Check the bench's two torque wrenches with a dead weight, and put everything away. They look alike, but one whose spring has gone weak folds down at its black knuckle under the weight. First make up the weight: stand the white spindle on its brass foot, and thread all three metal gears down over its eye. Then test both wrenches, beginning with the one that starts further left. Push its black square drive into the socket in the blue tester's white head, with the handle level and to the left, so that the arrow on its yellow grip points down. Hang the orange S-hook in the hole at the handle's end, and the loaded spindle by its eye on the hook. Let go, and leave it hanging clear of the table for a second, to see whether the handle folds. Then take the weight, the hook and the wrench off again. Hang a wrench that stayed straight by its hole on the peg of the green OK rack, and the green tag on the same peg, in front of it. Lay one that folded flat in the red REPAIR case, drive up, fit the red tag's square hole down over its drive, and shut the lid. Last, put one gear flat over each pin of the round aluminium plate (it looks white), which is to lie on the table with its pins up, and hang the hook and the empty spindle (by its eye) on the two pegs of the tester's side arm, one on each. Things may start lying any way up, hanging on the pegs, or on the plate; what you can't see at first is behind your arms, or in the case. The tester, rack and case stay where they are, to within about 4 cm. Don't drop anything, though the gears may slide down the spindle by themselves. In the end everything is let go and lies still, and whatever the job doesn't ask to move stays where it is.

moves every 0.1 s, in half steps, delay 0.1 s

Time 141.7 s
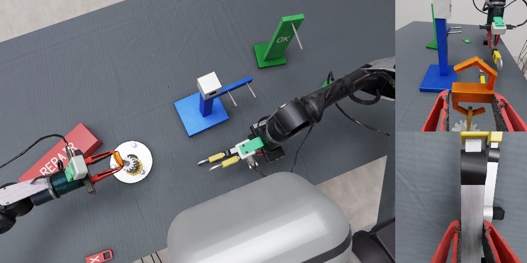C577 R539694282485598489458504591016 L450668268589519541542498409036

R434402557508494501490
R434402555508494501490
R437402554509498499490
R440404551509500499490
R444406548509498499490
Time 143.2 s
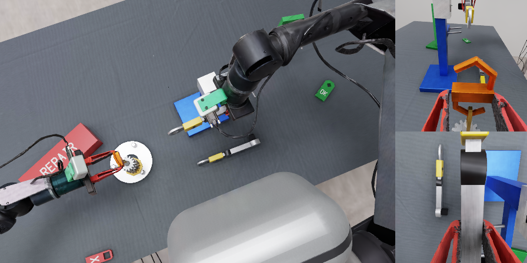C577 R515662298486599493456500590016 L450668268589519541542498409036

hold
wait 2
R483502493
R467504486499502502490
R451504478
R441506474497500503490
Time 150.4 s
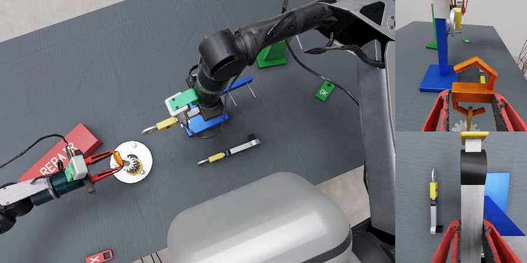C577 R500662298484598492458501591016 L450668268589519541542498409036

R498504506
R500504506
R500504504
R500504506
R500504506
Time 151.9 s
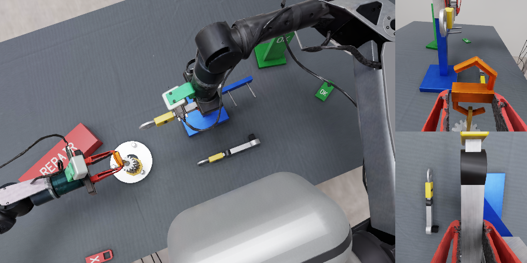C577 R498662301484598491457501590016 L450668268589519541542498409036

R502504501
R502504501
R502504501
hold
hold
hold
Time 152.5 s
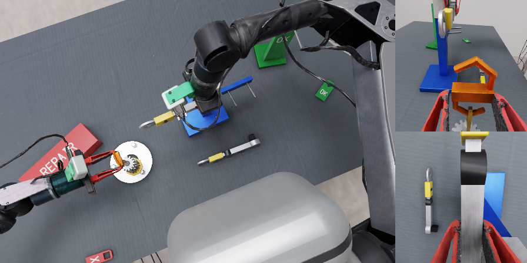C577 R498662301485598491457501590016 L450668268589519541542498409036

hold
R500500500500500500525
R500500500500500500525
R500500500500500500520
hold
hold
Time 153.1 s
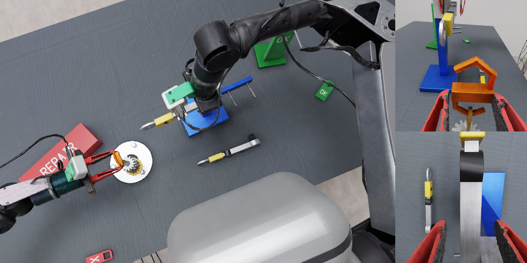C577 R498662302485598491457501590039 L450668268589519541542498409036

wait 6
R505474504 L515504506
R510448506 L530508510
R509436510 L550510516500504500490
R508438512 L559510520
R523454503502504505500 L569508526
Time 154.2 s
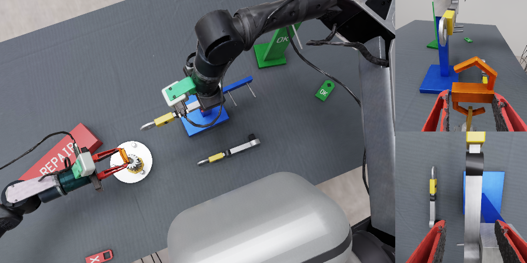C577 R500653301486598490456502590040 L456670271589520542543498410036

R536466495503508508500 L575508528
R568486487501512509500 L569506528
R589500482500516511500 L560502527
R607520481497520512500 L545500523
R612534481497524514500 L536496519
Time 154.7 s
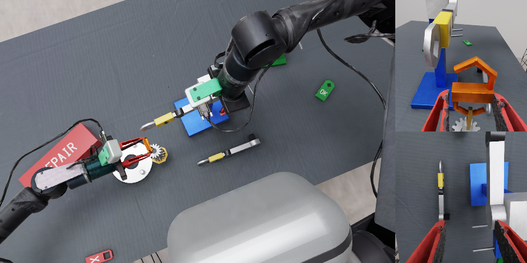C577 R513650297479598492463500593040 L468672278589519541542497409036

R614542480495526513500 L521496511
R615546478493528512500 L512496507
R614546475495532513500 L506498502
R613548473495534513500 L505498504
R613548471494536510500 L505498504
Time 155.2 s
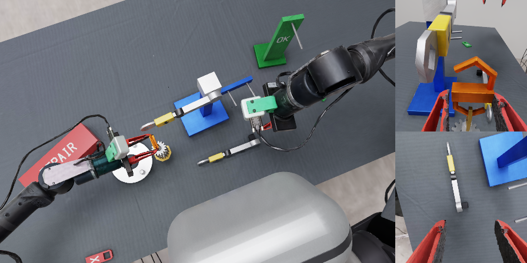C577 R538660291468595495483499599040 L471671279590519540542496409036

R613548471494540509500 L503498503
R612548468497542507500 L504498502
R614548464498544506500
R613546462497546503500
R611544461497548501500
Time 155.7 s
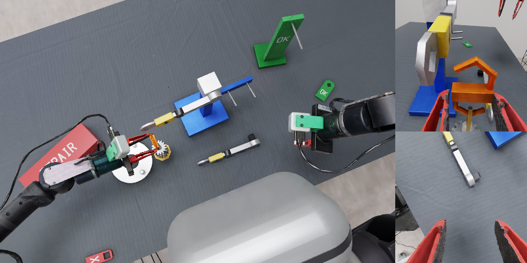C577 R564671283462592505513500599040 L472671280589519540542498409036

R593534467498544499500
R579528470497538497500
R547516480497522497500
R520508489496508498500
R503502497
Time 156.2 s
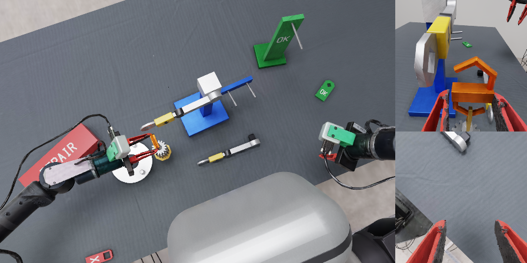C577 R581677278465593515539500592040 L472671280589519540541498409036

hold
hold
hold
hold
hold
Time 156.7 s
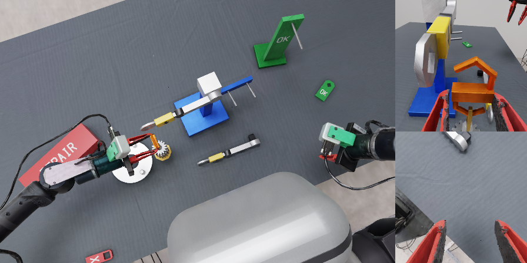C577 R581677277465593514539501592040 L472671280589519540541498409036

hold
L494498509500498500490
L490494520502496501490
L488494525
L489496521
L491500518
L492502514
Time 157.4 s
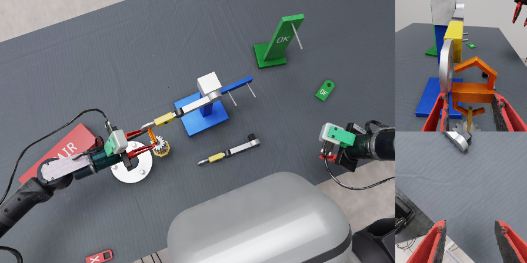C577 R581677277465593514539501592040 L470670283589519542543498410036

L491504516
L491506516
L491508516
L493510512
L494510509
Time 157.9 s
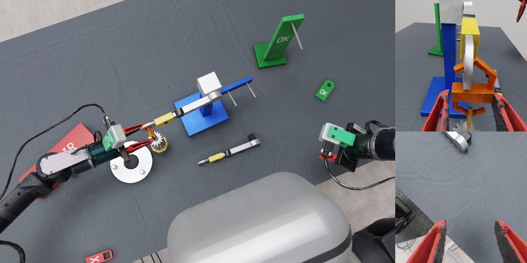C577 R581677277465593514539501592040 L469672287589519542543499410036

L496510505
L497512501
L497514501
L497512501
L497506501
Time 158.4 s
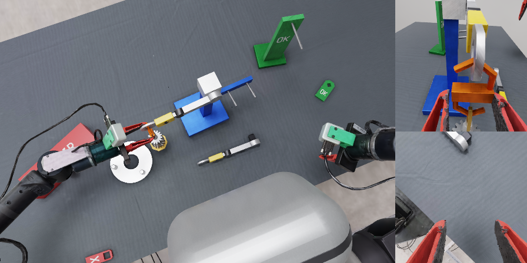C577 R581677277465593514539501592040 L468673287589519542543499410036

L497506501
L497506501
L497506501
L497506501
L497506501
L497506501
L497506501
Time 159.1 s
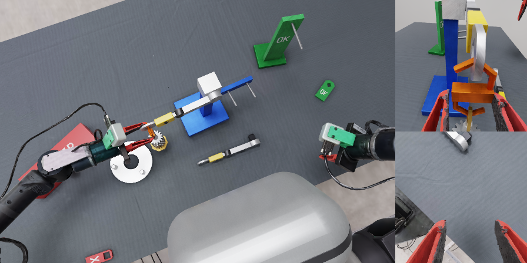C577 R581677277465593514539501592040 L468673287589519542543498410036

L498504499498500499529
L498504499498500499529
L498506499500500500524
L496508498500498500505
L497506497
L497506497
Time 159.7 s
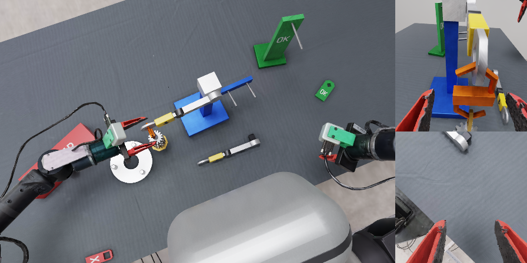C577 R581677277465593514539501592040 L469673288589518541543498410063

L499504497
hold
hold
hold
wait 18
L500500500500500500460
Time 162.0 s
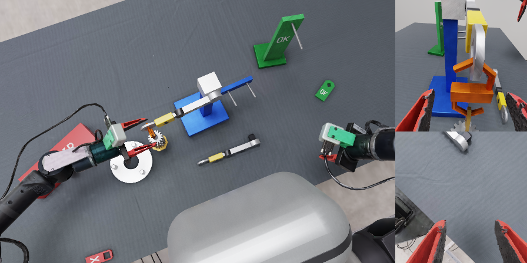C577 R581677277465593514539501592040 L469674287589518542543498410063

L499500502500500500460
L500500500500500500460
L500500500500500500465
L500500500500502500465
L500500500500502500465
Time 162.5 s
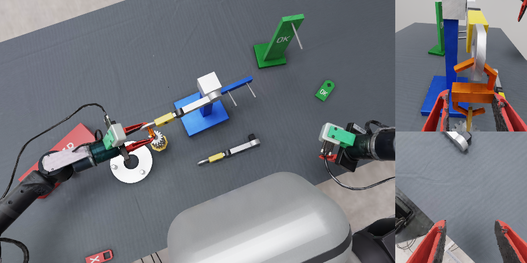C577 R581677277465593514539501592040 L469674287589518542543498410036

hold
hold
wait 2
L497490501499498502490
L497482501
L498484499
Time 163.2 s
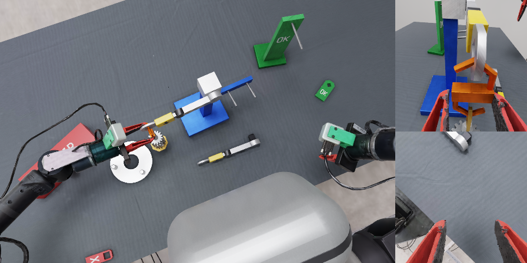C577 R581677277465593514539501592040 L468674287589519542543497410036

L498486499
L499486502
L497488501
L497488501
L499486502
L499488502
L499490502
L501492503
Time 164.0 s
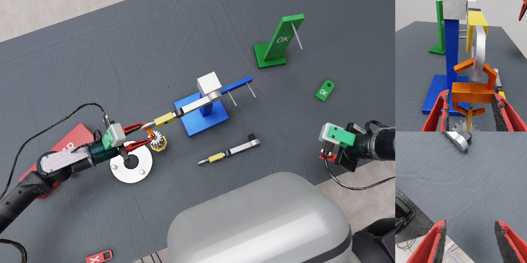C577 R581677277465593514539501592040 L468673287589519542543498410036

L502492501
L502494501
L504496502
L504498500
hold
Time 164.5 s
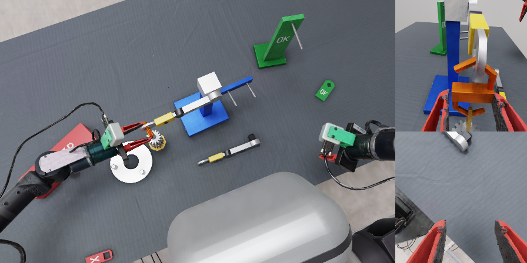C577 R581677277465593514539501592040 L467672287588519543544498410036

hold
L509494495501504498490
L515490489502506496490
L517490485501506498490
L514492482
L510496480
L505500483
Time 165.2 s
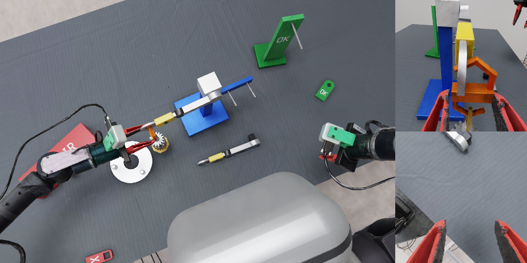C577 R581677277465593514539501592040 L470670285590518540541497409036

L506504479
L509508473
L512510466
L513510462
L515512452500506500490
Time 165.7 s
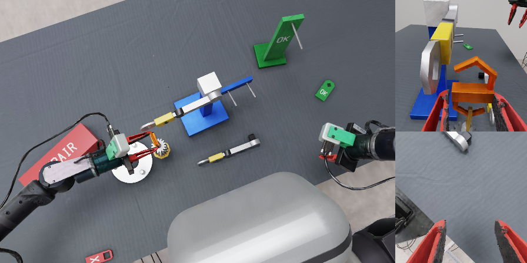C577 R581677277465593514539501592040 L473670279590518541542498409036

L516514444500508500490
L517520431499512502490
L517522421499516502490
L517526412500520500490
L518526408500520500490
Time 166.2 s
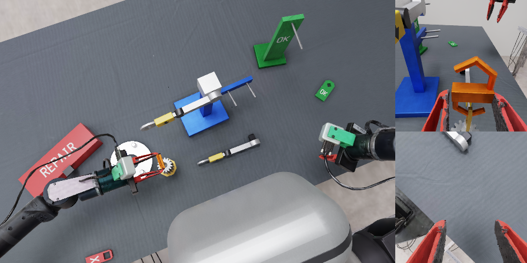C577 R581677277465593514539501592040 L476673265593518532533498406036

L516528414498518499490
L516526418498518499490
L514528434498514499490
L512526444498512499490
L508528464498508499490
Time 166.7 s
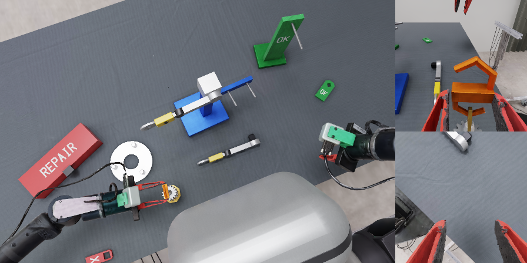C577 R581677277465593514539501592040 L479679248596519519520498402036

L507530477
L505532487
L506530490
L508528490
L509526489
